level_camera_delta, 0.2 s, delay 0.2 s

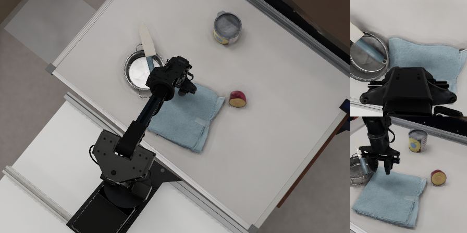R 0 1327 283, -2 100 -3, 92 0 -39, 31. Camera 1387, 0 99 16, 100 0 0

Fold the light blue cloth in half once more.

R489506481502502499499
